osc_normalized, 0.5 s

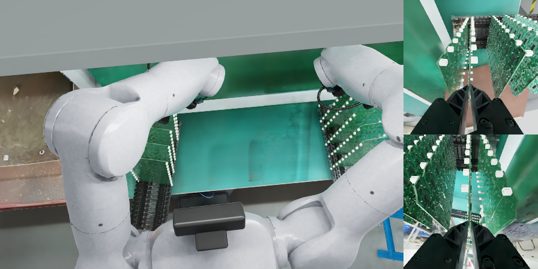R 343 -521 279, -8 -69 -72, 99 3 -14, 2. L 368 120 283, 2 52 -85, -96 25 12, 2. Camera 97 8 1117, 21 -2 -98, -11 -99 0

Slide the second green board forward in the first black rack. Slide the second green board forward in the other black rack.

[-0.010, 0.002, 0.108, 0.000, 0.000, 0.000, 1.00, -0.016, 0.008, 0.112, 0.000, 0.000, 0.000, 1.00]
